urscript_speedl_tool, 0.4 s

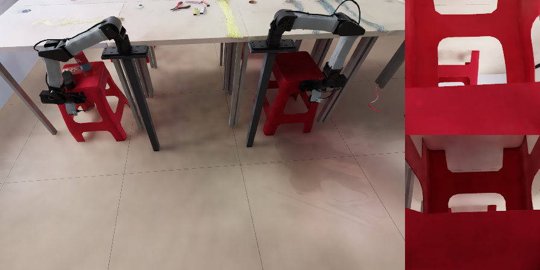R 642 897 1097, -7 73 68, -100 -3 -7, 98. L -808 903 1048, -12 61 78, -99 -4 -12, 98. Camera 550, -2 78 63, 100 2 0

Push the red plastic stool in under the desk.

speedl(in_tool([0.017, -0.005, -0.024, -0.02, -0.04, -0.01]), a=5) # right
rq_move(0) # right
speedl(in_tool([0.006, 0.008, -0.013, 0.00, -0.04, 0.04]), a=5) # left
rq_move(0) # left
